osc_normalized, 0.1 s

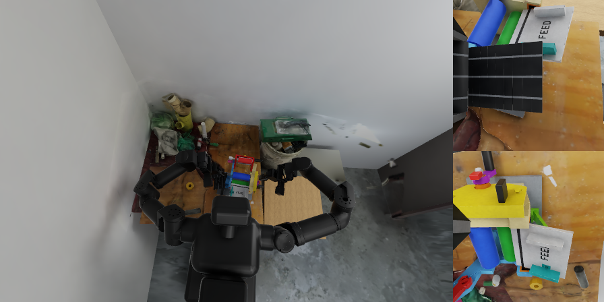R 370 -190 239, 4 62 -79, 7 78 62, 0. L 359 87 252, 2 -37 -93, -17 91 -37, 70. Camera -85 14 1424, 47 2 -88, 9 -100 2

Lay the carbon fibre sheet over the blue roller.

[0.000, 0.000, 0.000, 0.000, 0.000, 0.000, 1.00, 0.007, -0.082, -0.026, 0.055, 0.007, -0.043, -0.26]
